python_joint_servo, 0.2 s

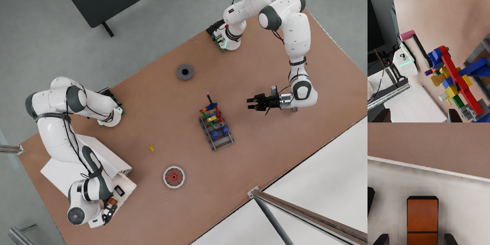R joints -35 -1 11 -126 1 125 -53, 486 -735 244, 1 2 -100, 48 -88 -1, 53. L joints -8 28 2 -104 -55 84 -105, 478 254 236, -52 -77 -37, 54 4 -84, 56. Camera 547 -258 1466, -16 9 -98, 56 83 -1
right.servo_j([-0.609, -0.017, 0.195, -2.193, 0.024, 2.190, -0.928])
right.gripper.move(0.053)
left.servo_j([-0.137, 0.488, 0.039, -1.811, -0.964, 1.469, -1.839])
left.gripper.move(0.056)

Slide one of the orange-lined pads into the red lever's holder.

right.servo_j([-0.606, 0.004, 0.198, -2.171, -0.001, 2.183, -0.904])
